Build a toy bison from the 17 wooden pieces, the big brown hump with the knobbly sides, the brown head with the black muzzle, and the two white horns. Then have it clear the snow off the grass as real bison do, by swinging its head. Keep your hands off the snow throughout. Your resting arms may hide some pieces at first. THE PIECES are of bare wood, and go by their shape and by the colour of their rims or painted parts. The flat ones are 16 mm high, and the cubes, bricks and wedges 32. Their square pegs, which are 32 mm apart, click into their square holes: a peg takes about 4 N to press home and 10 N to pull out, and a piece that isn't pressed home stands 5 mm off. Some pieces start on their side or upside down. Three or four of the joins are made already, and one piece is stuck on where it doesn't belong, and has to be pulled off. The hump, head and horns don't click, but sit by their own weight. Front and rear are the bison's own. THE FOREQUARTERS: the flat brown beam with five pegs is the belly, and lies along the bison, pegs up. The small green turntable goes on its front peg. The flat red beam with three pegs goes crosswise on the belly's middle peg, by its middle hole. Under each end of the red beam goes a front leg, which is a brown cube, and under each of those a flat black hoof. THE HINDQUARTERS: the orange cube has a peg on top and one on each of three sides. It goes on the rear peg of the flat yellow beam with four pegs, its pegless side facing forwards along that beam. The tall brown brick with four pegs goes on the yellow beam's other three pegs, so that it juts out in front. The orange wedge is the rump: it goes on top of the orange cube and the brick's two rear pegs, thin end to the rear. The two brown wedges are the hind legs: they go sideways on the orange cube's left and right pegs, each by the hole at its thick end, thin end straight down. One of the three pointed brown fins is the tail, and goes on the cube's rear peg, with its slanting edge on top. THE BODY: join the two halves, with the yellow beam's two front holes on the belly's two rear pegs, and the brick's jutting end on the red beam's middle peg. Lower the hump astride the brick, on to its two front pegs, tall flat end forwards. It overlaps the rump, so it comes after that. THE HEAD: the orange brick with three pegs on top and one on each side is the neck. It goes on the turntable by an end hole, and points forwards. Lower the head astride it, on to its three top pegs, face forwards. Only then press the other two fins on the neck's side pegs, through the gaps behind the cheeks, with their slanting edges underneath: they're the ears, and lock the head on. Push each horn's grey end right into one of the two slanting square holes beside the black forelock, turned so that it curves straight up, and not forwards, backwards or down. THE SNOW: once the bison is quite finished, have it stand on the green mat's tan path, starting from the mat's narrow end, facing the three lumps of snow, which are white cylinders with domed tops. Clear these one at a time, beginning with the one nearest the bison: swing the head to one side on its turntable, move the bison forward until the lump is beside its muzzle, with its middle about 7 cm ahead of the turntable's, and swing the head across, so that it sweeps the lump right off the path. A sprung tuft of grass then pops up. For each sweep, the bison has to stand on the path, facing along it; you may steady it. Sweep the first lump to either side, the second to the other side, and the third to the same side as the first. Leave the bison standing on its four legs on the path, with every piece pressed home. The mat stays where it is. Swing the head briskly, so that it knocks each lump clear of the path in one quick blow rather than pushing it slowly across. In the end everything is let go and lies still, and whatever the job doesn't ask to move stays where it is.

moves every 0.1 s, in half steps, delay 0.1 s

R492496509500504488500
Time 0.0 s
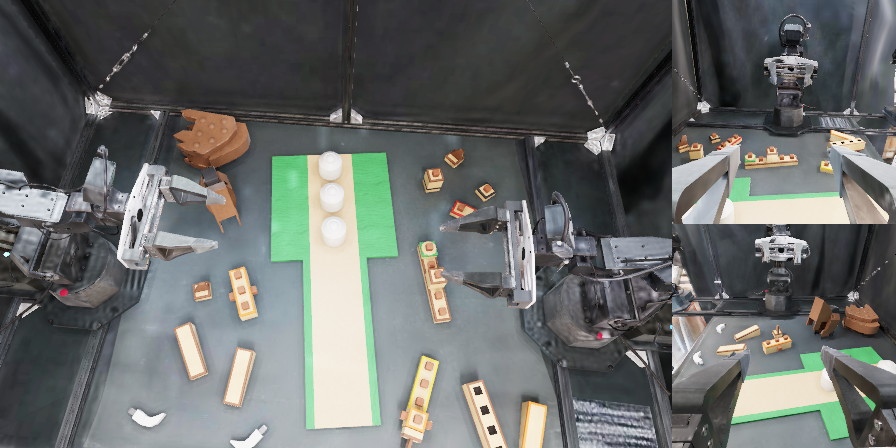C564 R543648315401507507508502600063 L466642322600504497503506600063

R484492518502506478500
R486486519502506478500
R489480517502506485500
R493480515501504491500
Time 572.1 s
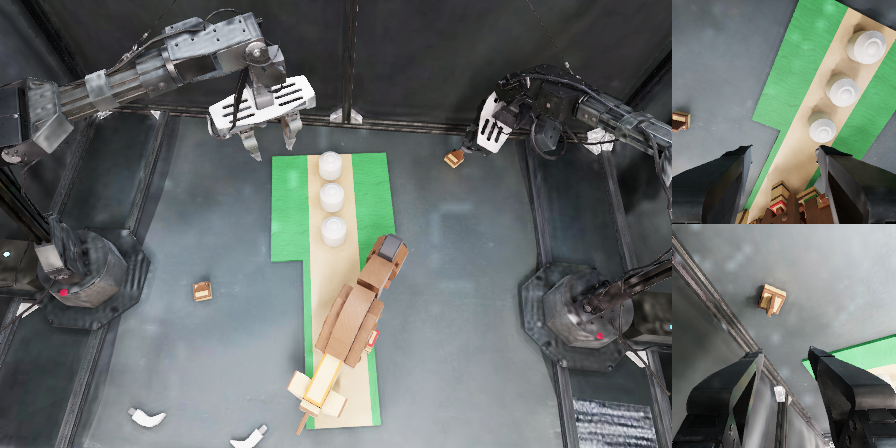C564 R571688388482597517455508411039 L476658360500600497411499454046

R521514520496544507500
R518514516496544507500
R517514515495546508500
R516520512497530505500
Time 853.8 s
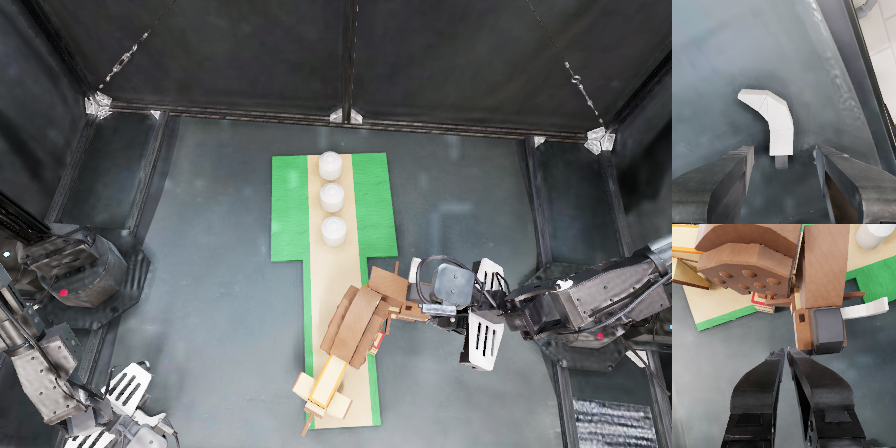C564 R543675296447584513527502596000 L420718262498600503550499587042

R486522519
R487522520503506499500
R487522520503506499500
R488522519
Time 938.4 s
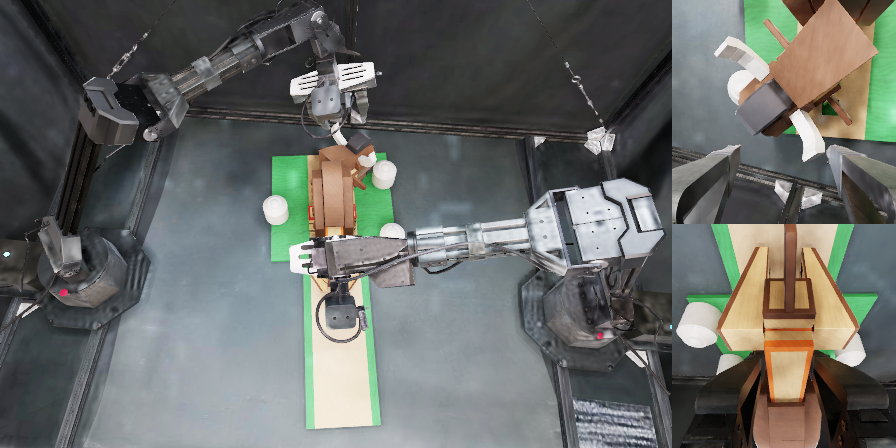C564 R503690329498591542400499496031 L512678388526596487597475508062

L508478491
L508482491
L508486491
L508486491
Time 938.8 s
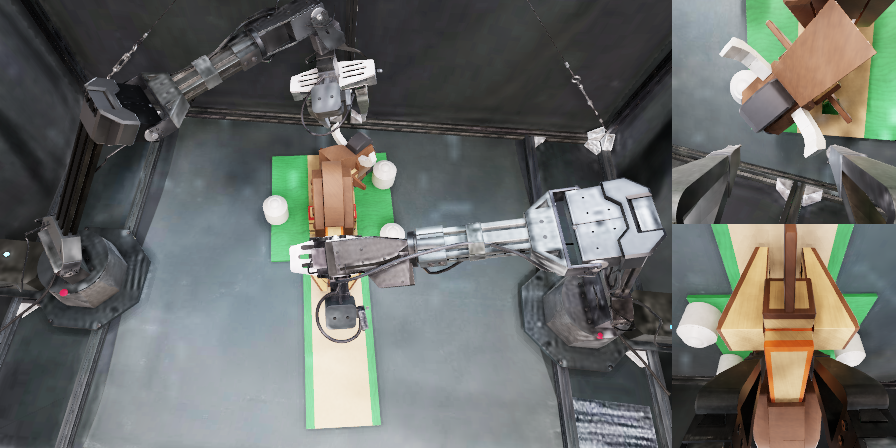C564 R503690329498591542400499496031 L512676388526596487597475508062

L506484490
L506484490
L506484490
L506484490
L506484490
L507484493
L505486492
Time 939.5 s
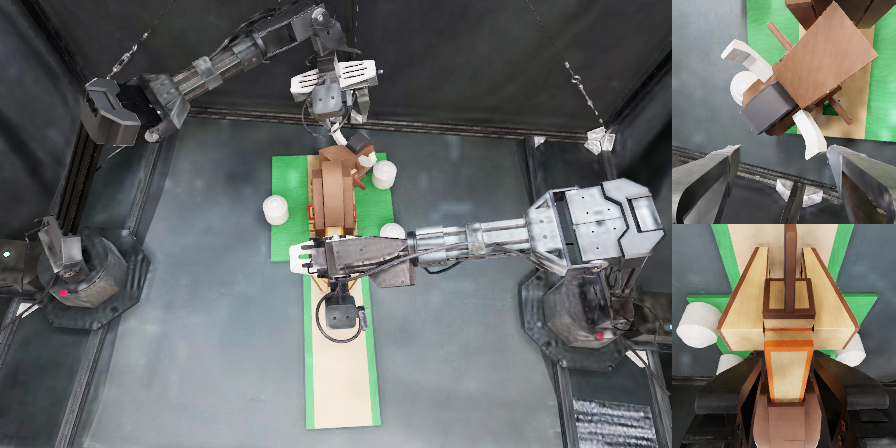C564 R503690329498591542400499496031 L512676387526596487597475508062

L502490497
L501490498
L500490500
L500490500
L501488498
L500490500
L501490498
L500492500
L500492500
L500492500
L499492497
L498492499
R500500493 L498460499
R504502486 L498430499
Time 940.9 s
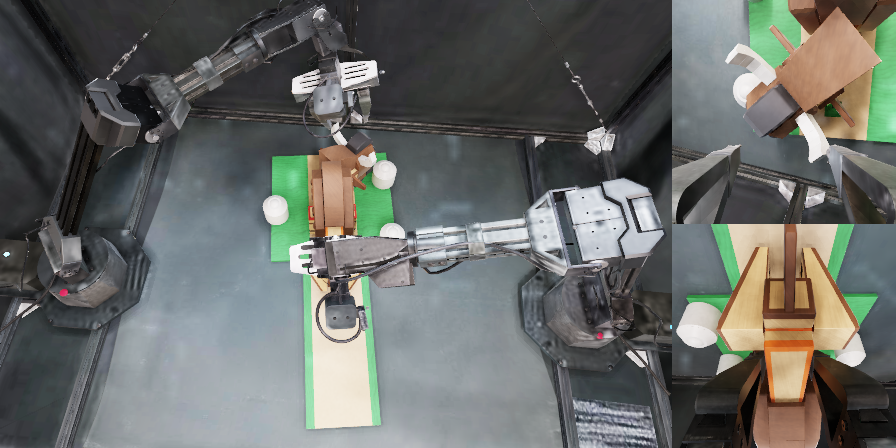C564 R503690329498591542400499496031 L513675387526596487596475508062

R501500487 L498444499
R501500487 L480466487505508508500
R501500487 L463472477509516515500
R501500487 L446470462510520514500
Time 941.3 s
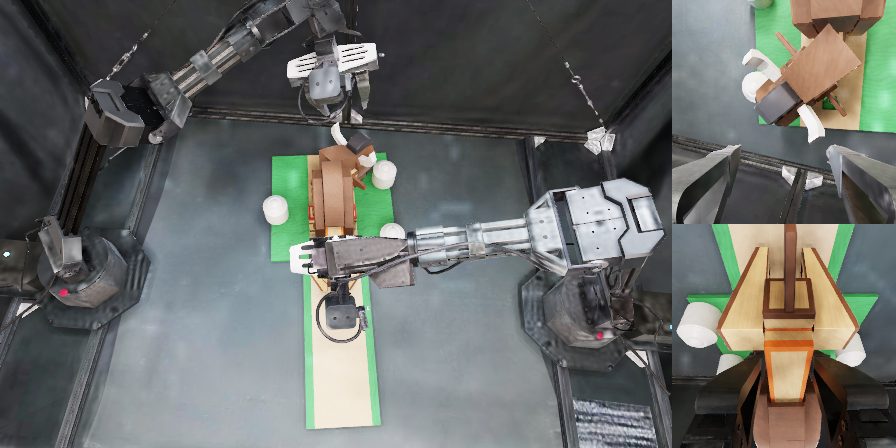C564 R503691329498591542400499496031 L511666387526596488597475507062

R501500487 L435464457511518509500
R500498486 L429472456509514508500
R500498486 L427484459509512508500
R500498488 L425490458508512510500
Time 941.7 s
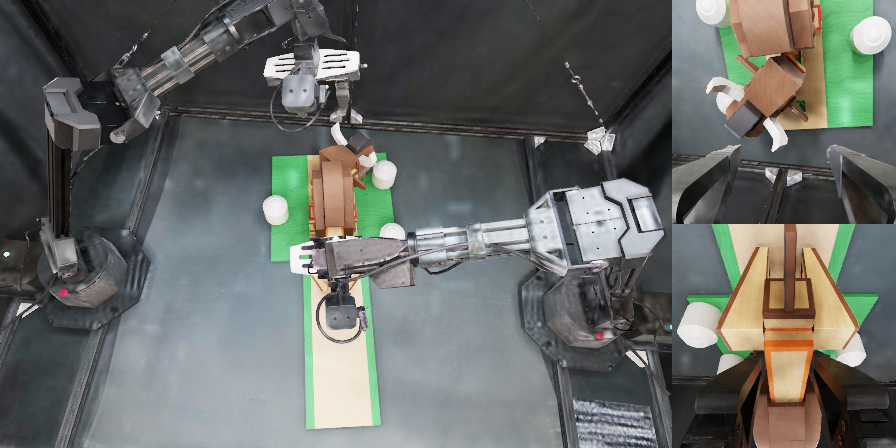C564 R503691329498591542400499496031 L501661380517598492598482496062

R500498488 L426492456508512510500
R500498488 L426498456506512509500
R500498488 L427500454506512509500
R500498488 L425500458506512509500
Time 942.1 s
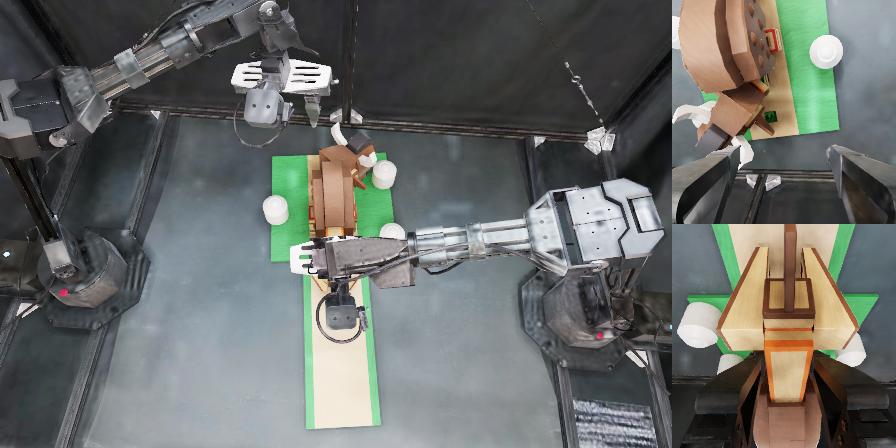C564 R503691329498591542400499496031 L488659372512599496599487489062

R499498490 L426502456506514509500
R500500488 L425504458505514510500
R500498488 L426506456507514511500
R500498488 L426504456506514513500
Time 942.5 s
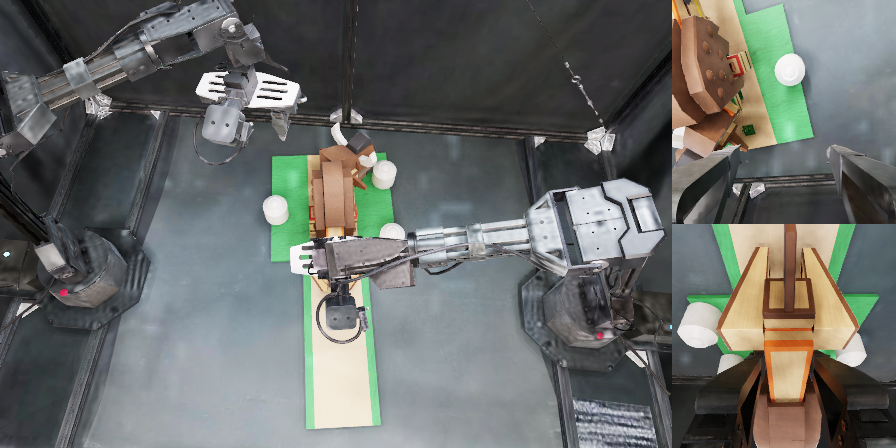C564 R503691329498590543400499496031 L474657364508600500598492482062

R499500490 L426504456508516514500
R499498490 L451508472505512510500
R500498493 L474510489502506508500
R501500491 L488514500499502506500
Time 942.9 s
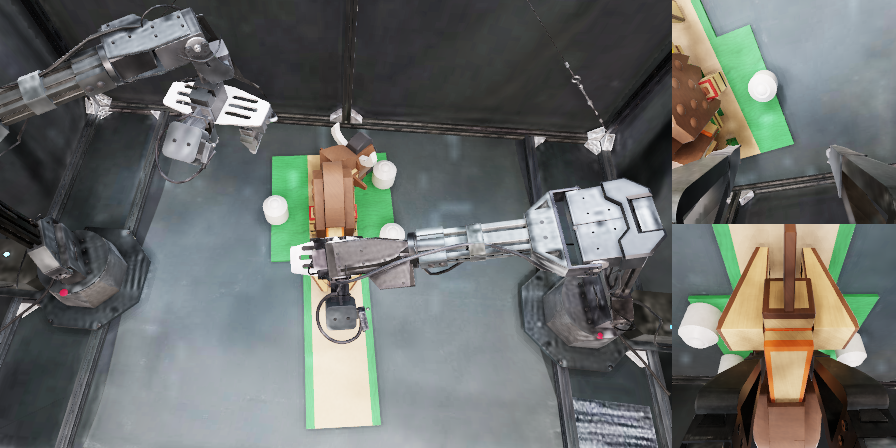C564 R503691329498590543400499496031 L464656358504600504597497475062

R499498490 L493516500499502506500
R500500493500498500514 L493516500499502506500
R500500496500498500514 L496514500
R499498494500498500522 L497514501
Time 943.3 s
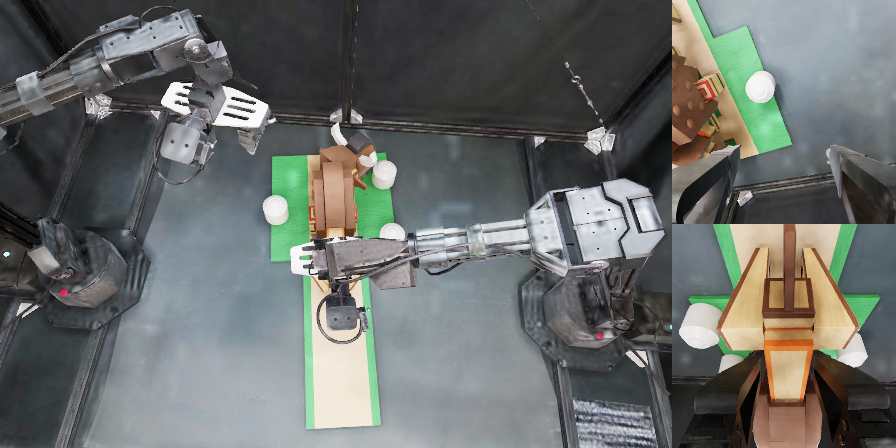C564 R504691329499590543400500496038 L464656357503600504597498475062

R493494496500498504511 L497514501
R490496494500498504506 L496514500
R489492495 L497514501
R490494494 L496514502
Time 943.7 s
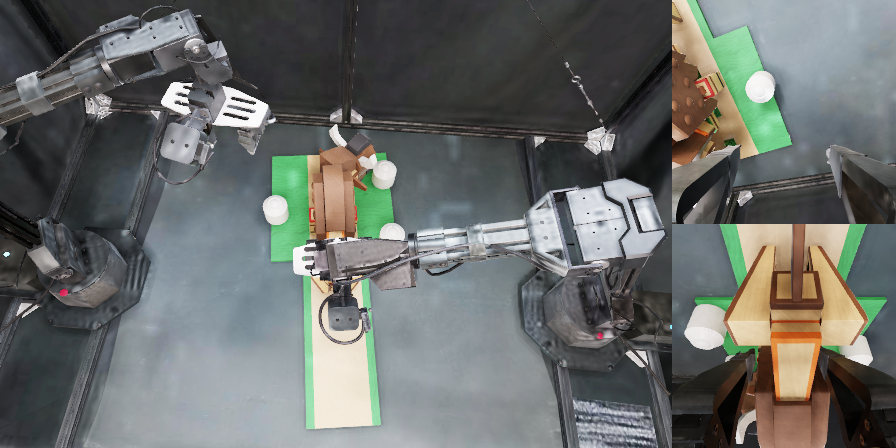C564 R505692329500591543400501497053 L464656357503600504597498475062

R488494493 L497514501
R489494495 L497514501
R489492495 L496514500
R490468482 L497514501
R490440470 L496514502
R487442471500496504500 L496514502
R485436464497496508500 L497514501
R485432464495500511500 L497514501
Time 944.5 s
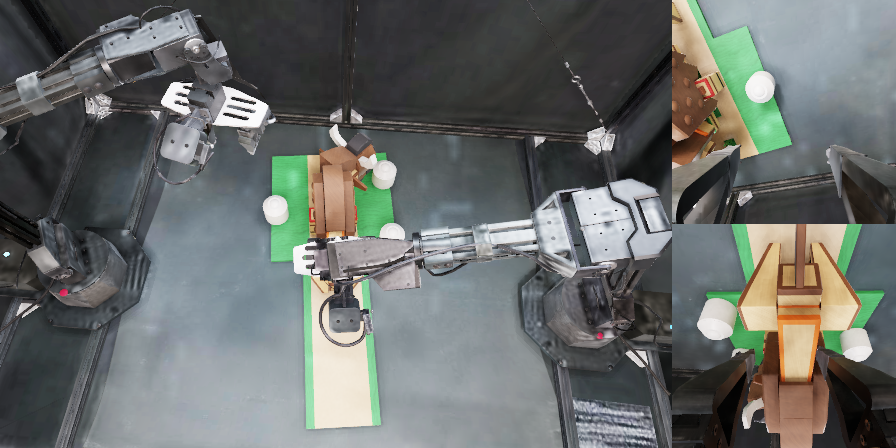C564 R506686327502590543400503499054 L464656357503600504597498475062

R487438471486510519500 L496514500
R489454479480518525500 L496514502
R495464492475524529500 L497514501
R503472502472528530500 L497514501
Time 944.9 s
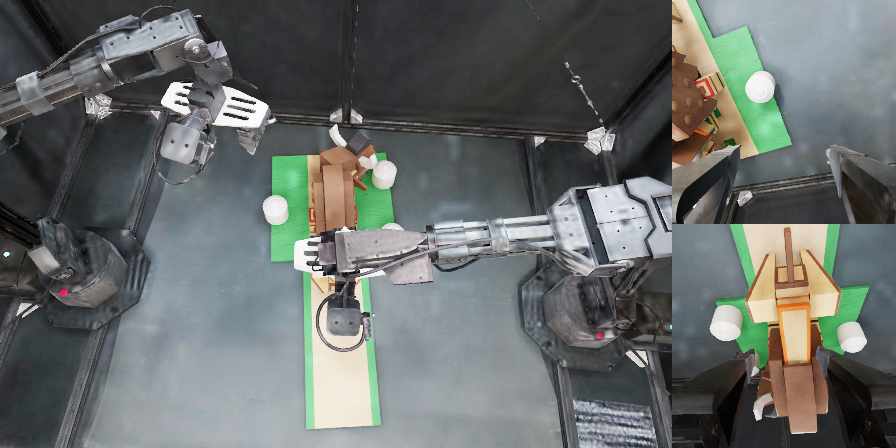C564 R506679323499593536400497505054 L464656357503600504597498475062

R513478510473528528500 L497514501
R518482513473528528500 L497514501
R523482517473528528500 L496514502
R526484519473528528500 L497512501
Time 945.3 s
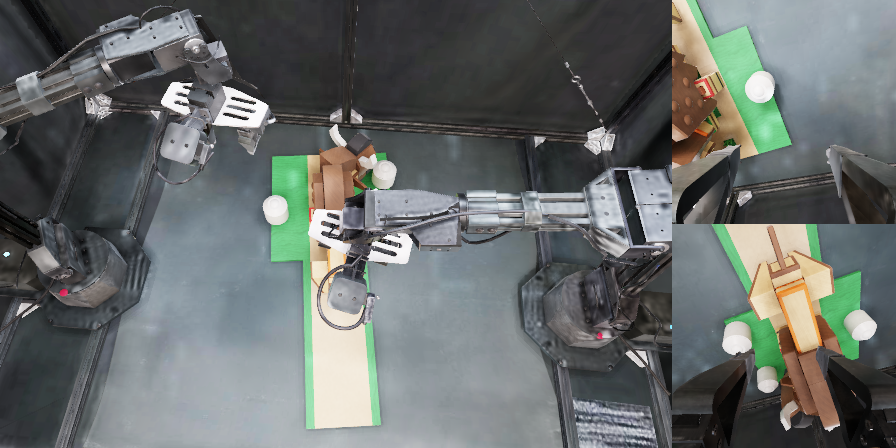C564 R510674326489597520405484528054 L463656357503600504597498475062

R530486524474530526500 L497512501
R531488526474530526500 L497512501
R536490529473530528500 L499512502
R536490532473530528500 L497512501
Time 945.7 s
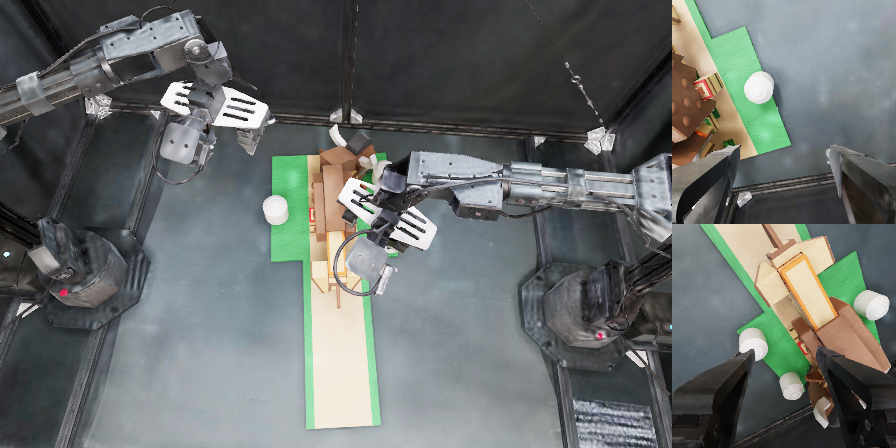C564 R517672330480597509414478546054 L463656357503600504597498475062

R537490535473530528500 L499510502
R539492536474528526500 L500510500
R539494539474528526500 L499510502
R541494540474530526500 L500510500
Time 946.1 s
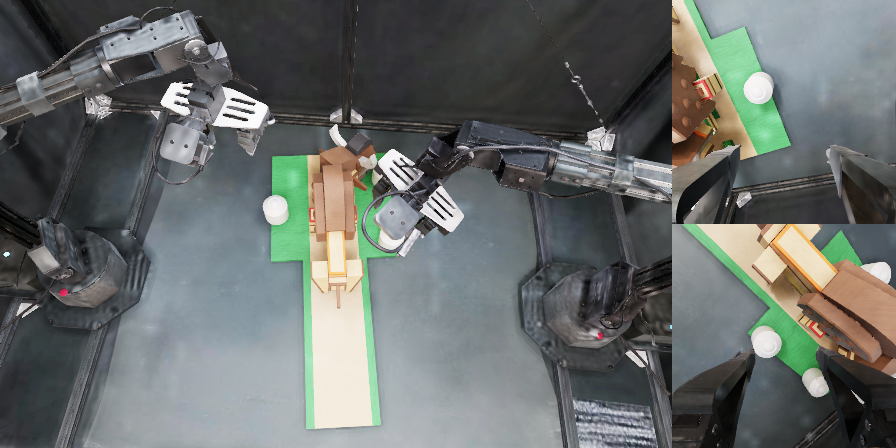C564 R527670338464593497431476568054 L463656357503600504597498475062

R540494542472532525500 L499510502
R540494542472530525500 L499510502
R540496542472530525500 L499510502
R540496542474532526500 L500510500
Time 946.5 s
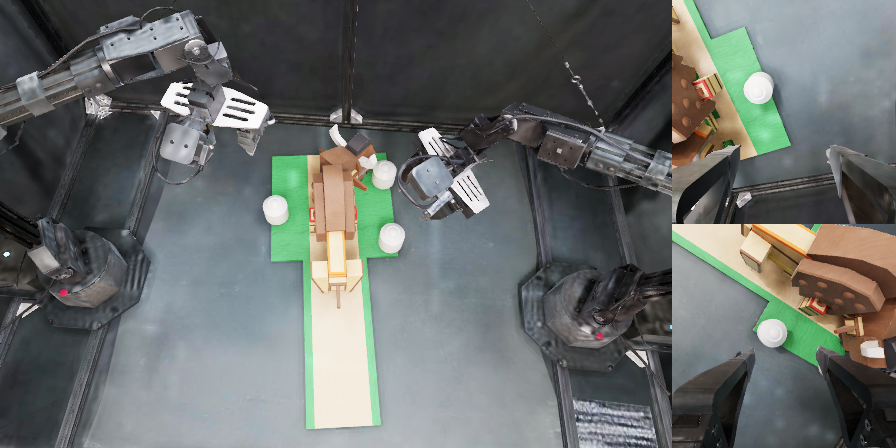C564 R536669344452587491446479581054 L463656357503600504597498475062

R538496540472532525500 L500510500
R535496538474530524500 L500510500
R518498528482520517500 L500508500
R514500523483518515500 L499508502
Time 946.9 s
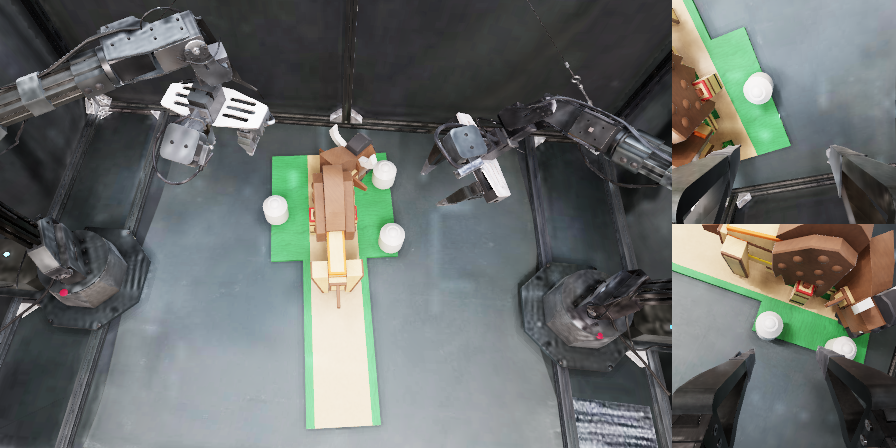C564 R545668352438577488466486593054 L463657357503600504597499474062

R512500519484516514500 L500506500
R516500524484518514500 L500506500
R511500521488514511500 L500506500
R507500519489512510500 L500506500
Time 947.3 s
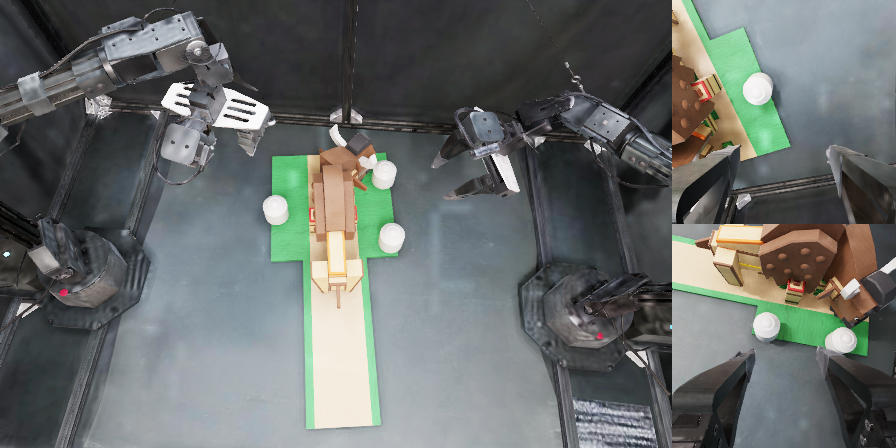C564 R549667355430571489477493597054 L463657357502600504597499474062

R504502517489512510500 L500506500
R506502518489512510500 L500506500
R506500518489512510500 L500506500
R507500516489512510500
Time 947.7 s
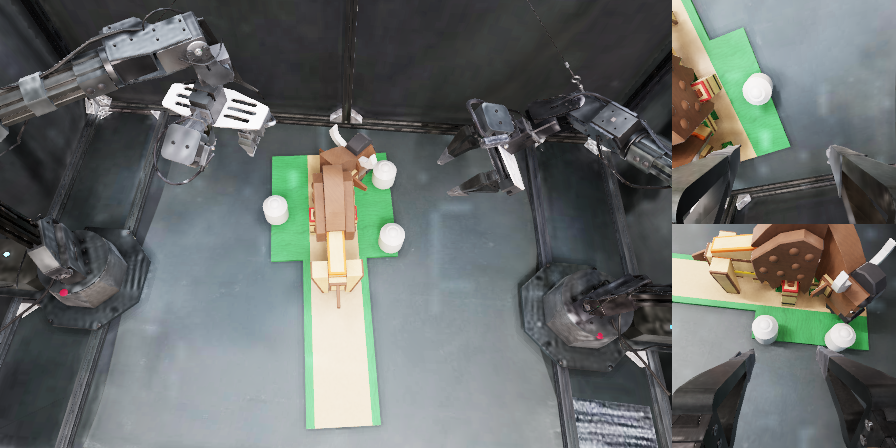C564 R552666357425566489485498599054 L463657357502600504597499474062

R502500515493510507500
R498502511495506504500
R495504508
R494504506
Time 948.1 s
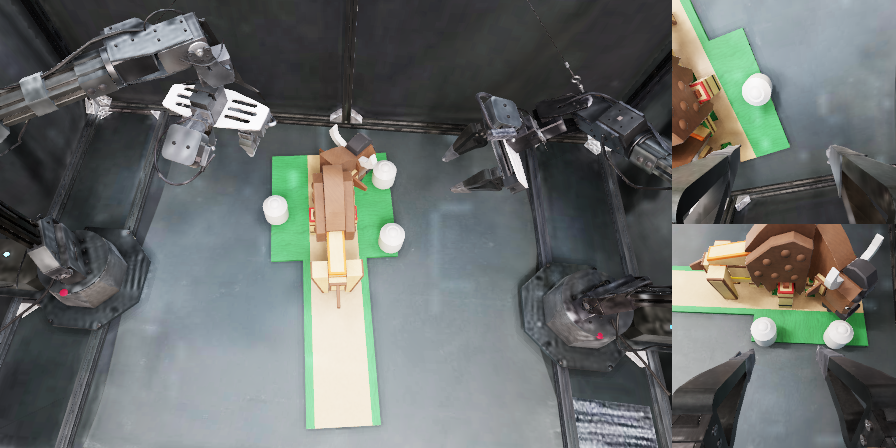C564 R553666358423563491489501599054 L463657357502600504597500474062

R495504508
R495506508
R495506508
R495506508
R495504508
R495504508
R495504508
R495506508
R496506507
R495504508
R495504508
R495504508
R496506507
R496506507
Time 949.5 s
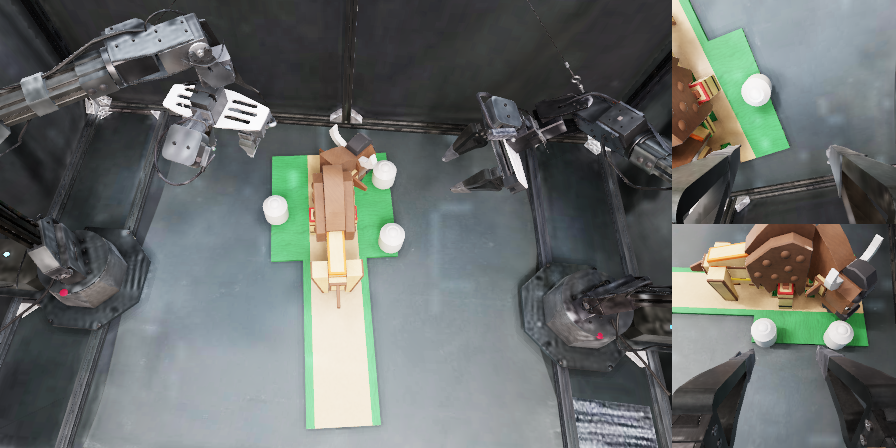C564 R553666358422562491490502599054 L463658357501600504597500474062

R497504505
R497502505
R497504505
R498502503
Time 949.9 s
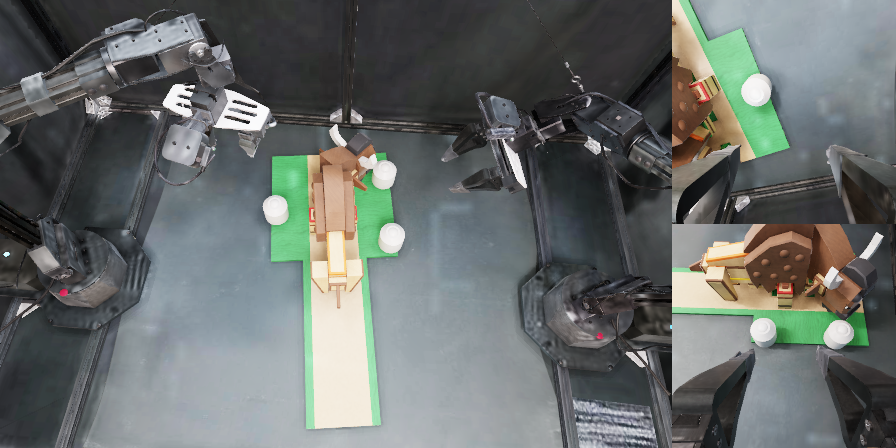C564 R553667359422562491490502599054 L463658357501600504597500474062

hold
hold
hold
hold
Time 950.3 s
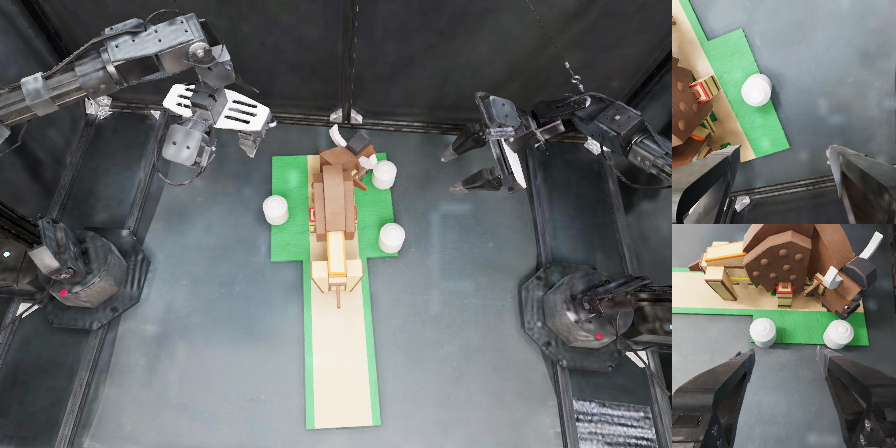C564 R553667359422562491490502599054 L463658357501600504597500474062

done
